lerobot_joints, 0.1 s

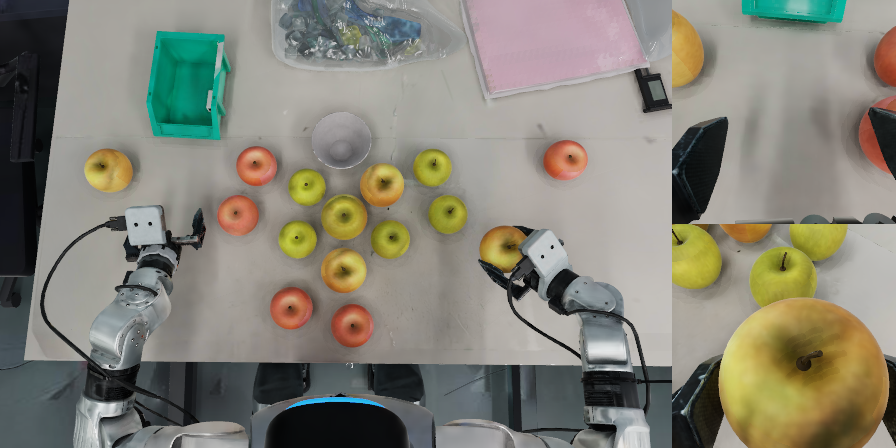R joints 12 -67 -10 -3 44 15 48, 257 -261 75, 60 54 -60, 66 -75 -2, 73. L joints -4 58 12 -23 -75 51 24, 318 266 86, 81 2 -59, 3 -100 1, 82. Camera 150 -3 852, 19 1 -98, -2 -100 -1
{"right_j1.pos": 11.6, "right_j2.pos": -67.4, "right_j3.pos": -9.9, "right_j4.pos": -2.8, "right_j5.pos": 43.5, "right_j6.pos": 15.3, "right_j7.pos": 47.8, "right_grip.pos": 89, "left_j1.pos": -4.1, "left_j2.pos": 57.6, "left_j3.pos": 11.9, "left_j4.pos": -22.5, "left_j5.pos": -74.8, "left_j6.pos": 50.5, "left_j7.pos": 24.3, "left_grip.pos": 99}

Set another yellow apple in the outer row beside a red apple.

{"right_j1.pos": 13.8, "right_j2.pos": -67.6, "right_j3.pos": -5.3, "right_j4.pos": -15.0, "right_j5.pos": 39.5, "right_j6.pos": 10.7, "right_j7.pos": 51.1, "right_grip.pos": 74, "left_j1.pos": -11.9, "left_j2.pos": 53.0, "left_j3.pos": 8.6, "left_j4.pos": -6.5, "left_j5.pos": -66.3, "left_j6.pos": 44.2, "left_j7.pos": 25.9, "left_grip.pos": 99}
